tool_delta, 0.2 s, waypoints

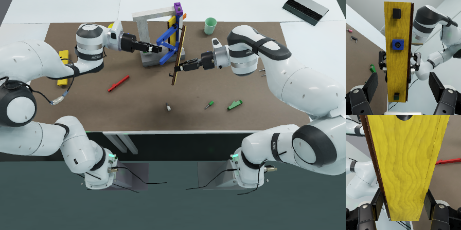R 18 741 552, -96 26 -8, 13 68 72, 57. L -56 683 603, 97 7 -22, -11 -70 -70, 80. Camera 1034, 0 92 40, 100 0 0

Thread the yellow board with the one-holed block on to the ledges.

R500500500500500500461 L504489510499502504501
